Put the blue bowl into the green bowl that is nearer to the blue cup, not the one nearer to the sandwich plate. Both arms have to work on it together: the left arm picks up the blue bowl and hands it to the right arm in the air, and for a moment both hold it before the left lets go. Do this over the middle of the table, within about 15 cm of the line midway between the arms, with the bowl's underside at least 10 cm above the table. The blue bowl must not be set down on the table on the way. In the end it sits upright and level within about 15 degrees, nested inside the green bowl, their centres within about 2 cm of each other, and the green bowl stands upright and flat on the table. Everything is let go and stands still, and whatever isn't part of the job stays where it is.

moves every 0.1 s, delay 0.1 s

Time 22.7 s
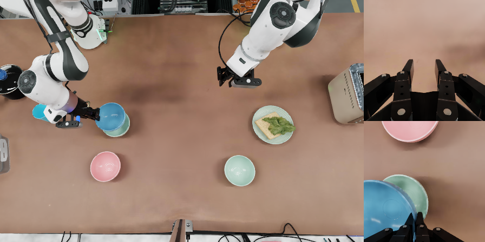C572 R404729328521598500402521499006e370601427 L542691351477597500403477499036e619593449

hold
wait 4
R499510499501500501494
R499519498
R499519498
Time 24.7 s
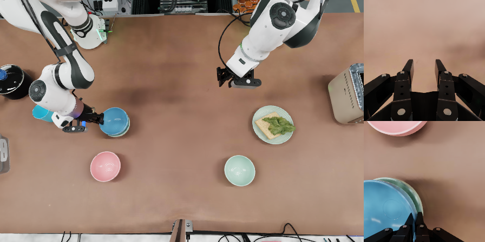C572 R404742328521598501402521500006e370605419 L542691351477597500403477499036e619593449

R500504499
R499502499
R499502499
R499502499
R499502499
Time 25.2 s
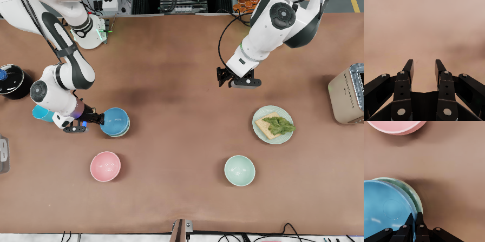C572 R404743328521598501402521500006e370605418 L542691351477597500403477499036e619593449

R499502499
R498501499
R498501498
R498500498
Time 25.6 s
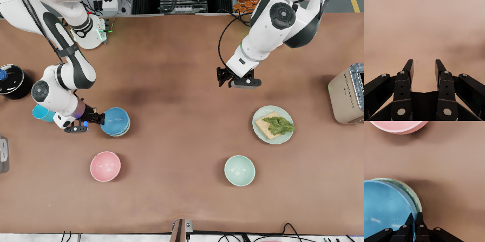C572 R404743328520598501402520498006e370606418 L542691351477597500403477499036e619593449

R498500498
R500500499
hold
hold
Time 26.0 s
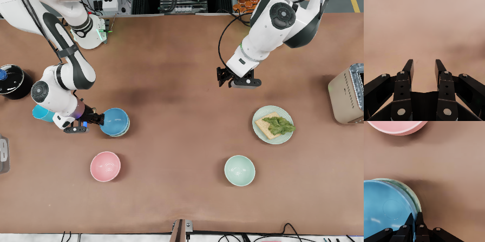C572 R403743327520598501402520498006e370606418 L542691351477597500403477499036e619593449

R501500501501501500529
R501500501501501500529
R500500501501501500529
R500500501501501500517
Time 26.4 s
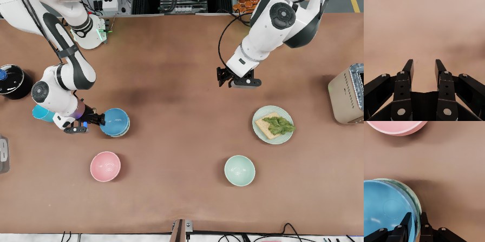C572 R404743327520598501402520499024e370606418 L542691351477597500403477499036e619593449

hold
hold
hold
hold
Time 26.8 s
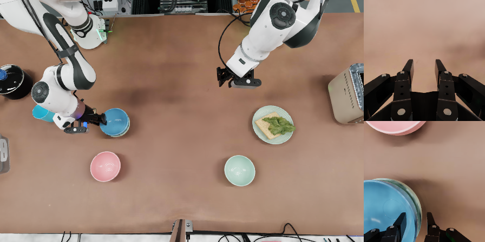C572 R404744327520598501402520500035e370606418 L542691351477597500403477499036e619593449

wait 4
R498491500
R497482500
R493465500
R490451501
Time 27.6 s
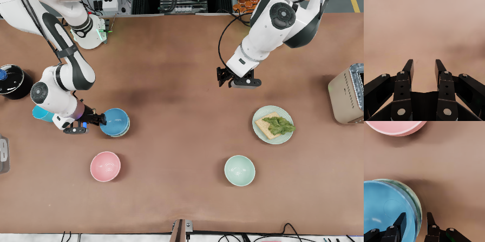C572 R404743327520598502402520500035e370606418 L542691351477597500403477499036e619593449

R487438503
R485432505
R486439506
R487448507
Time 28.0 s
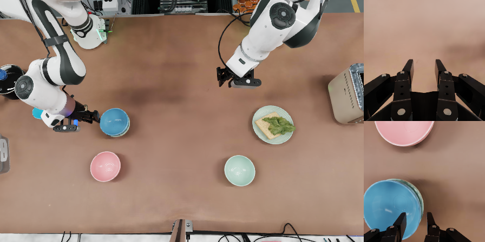C572 R401727325520598502402520500035e370602425 L542691351477597500403477499036e619593449

R491468506
R495484505
R497494505
R498499504
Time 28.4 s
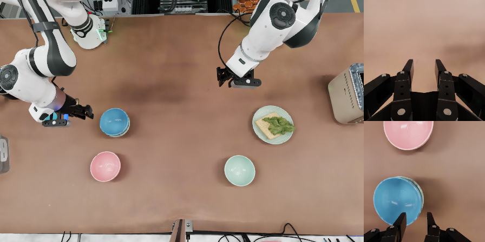C572 R399717326520598501402520500035e369599432 L542691351477597500403477499036e619593449

R498499504
R498499504
R498499504
R498499504
R499499504
R500498504
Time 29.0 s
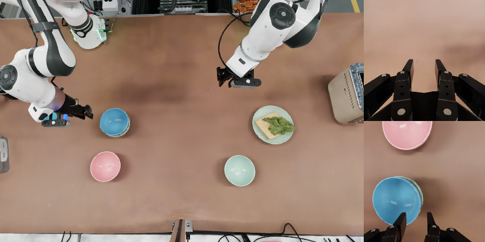C572 R398717326520598502402520500035e369599432 L542691351477597500403477499036e619593449

R500498503
R500497502
R500498501
hold
